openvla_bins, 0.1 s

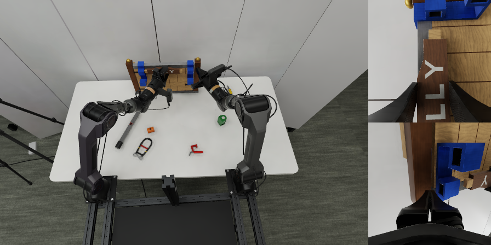R 70 -257 959, -51 -76 40, -86 45 -24, 0. L -89 -250 960, 48 -78 40, 0 45 89, 38. Camera 936, 0 -47 -88

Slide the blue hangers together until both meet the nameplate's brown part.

128 128 128 128 128 128 0 129 128 128 128 128 128 0
